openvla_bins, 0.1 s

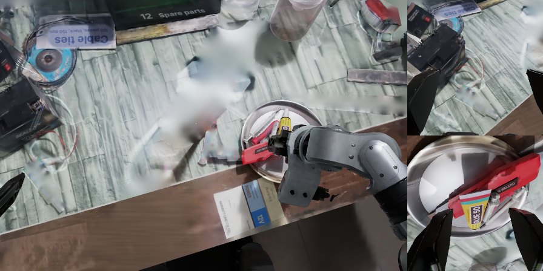R 144 21 655, -11 4 99, -96 -25 -10, 50. L -294 47 522, 30 -59 75, 94 33 -11, 82. Camera 713, 1 -22 -98

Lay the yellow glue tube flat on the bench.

128 129 131 125 135 124 137 128 128 128 128 128 128 255
